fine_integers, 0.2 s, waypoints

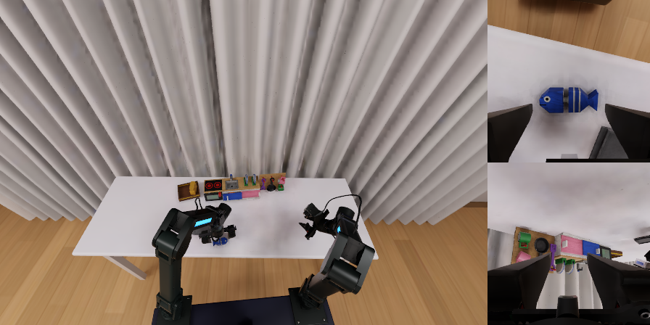R 295 -309 152, 56 49 -66, -65 76 0, 42. L 278 93 40, -1 0 -100, -15 99 0, 82. Camera -112 -5 1016, 68 -4 -73, -6 -100 0
29544,-30929,15226,-8114,21789,3679,4229,27813,9329,4012,2359,-31249,18,8161

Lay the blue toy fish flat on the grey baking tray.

29558,-30927,15229,-8115,21786,3675,4322,27980,9316,3039,2365,-31334,-59,8318
